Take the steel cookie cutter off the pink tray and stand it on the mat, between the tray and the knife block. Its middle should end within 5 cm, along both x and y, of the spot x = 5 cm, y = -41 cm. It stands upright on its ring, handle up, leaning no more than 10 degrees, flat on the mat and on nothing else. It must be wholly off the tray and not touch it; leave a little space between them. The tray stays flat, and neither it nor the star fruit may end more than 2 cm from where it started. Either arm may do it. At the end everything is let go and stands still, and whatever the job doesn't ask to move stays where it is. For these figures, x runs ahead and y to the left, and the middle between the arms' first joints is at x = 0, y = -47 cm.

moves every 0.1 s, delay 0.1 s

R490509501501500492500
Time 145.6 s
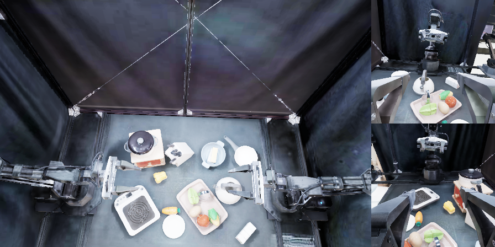C563 R546731306400497505505498600063 L468732308600498500501508600063

R479517501502500483500
R473519502503500479494
R474518503504500478494
R475519503504500478493
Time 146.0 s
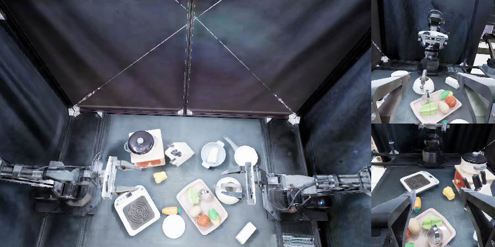C563 R540740307402519505504495600060 L468732308600498500501508600063

R477519503504499479500
R480519503503499479495
R482519502502499479500
R484519502502499479495
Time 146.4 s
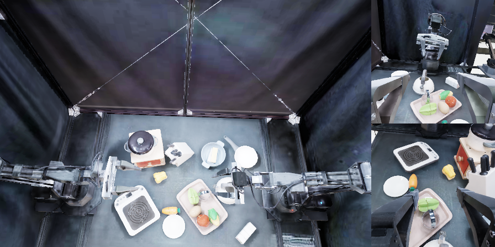C563 R533750307412547505500489599053 L468732308600498500501508600063

R485520503503498479500
R487518502502497479495
R489519503502498479500
R492518503501498479495
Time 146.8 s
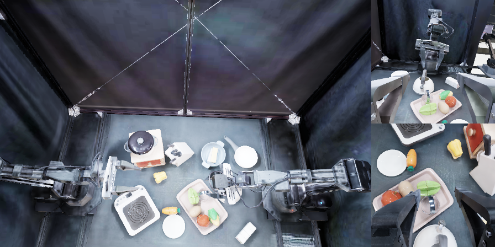C563 R529761307429571504493487599047 L468732308600498500501508600063

R493516504502498480500
R494516503501498480495
R496516503501497480500
R498515503501497480500
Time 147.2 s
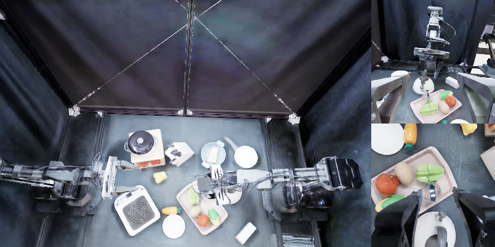C563 R528772308453588503486489598041 L468732308600498500501508600063

R499513503500497480500
R499505503500498488500
R499502503500498490500
R498501502500498490500
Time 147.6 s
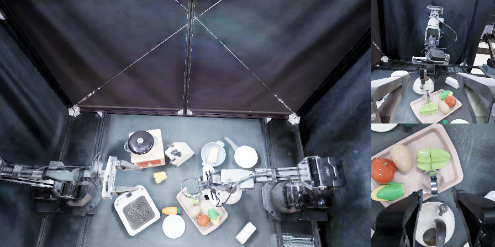C563 R529779308475597502479493598040 L468732308600498500501508600063

R499502502500498490500
R499498503500499494500
R499496503500499495500
R498496502500499494500
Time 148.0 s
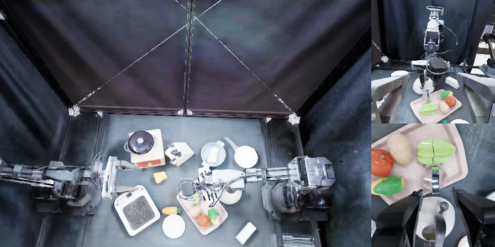C563 R530783308489599501476496597040 L468732308600498500501508600063

R499497502500499494500
R499497502499499494500
R499496503499499494500
R497493502
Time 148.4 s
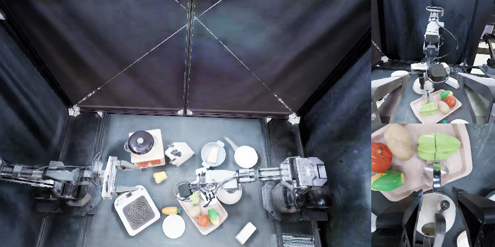C563 R531786308500600501474499597040 L468732308600498500501508600063

R497491502
R496489502
R496489502500500503500
R496490502500500503500
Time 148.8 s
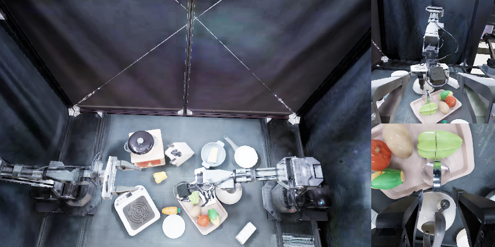C563 R531786308504600501474500597040 L468732308600498500501508600063

R496490502500500503500
R497491501
R498492501
R499493501
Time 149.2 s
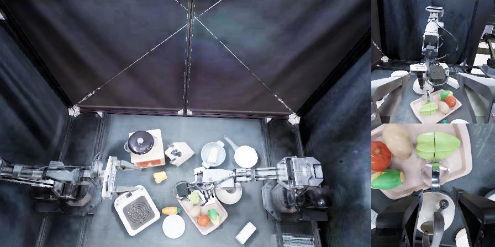C563 R531785309503600501474500597040 L468732308600498500501508600063

R499496500
R499498500
hold
hold
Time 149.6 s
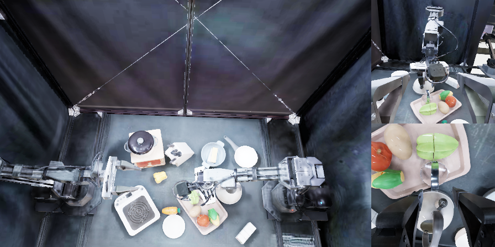C563 R530784309501600501474500597040 L468732308600498500501508600063

hold
R504509499500503500500
R506517499500507500500
R507524499500506499500
R506526499
R505523500500501498495
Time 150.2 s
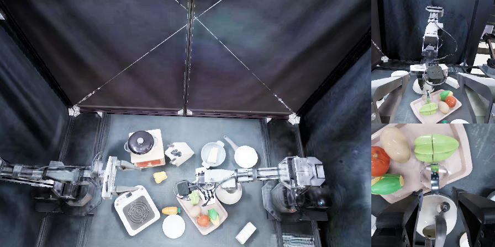C563 R531787309499600501479499598040 L468732308600498500501508600063

R505521500500501497495
R506516500500501497484
R506511500500501497486
R505509499500501497492
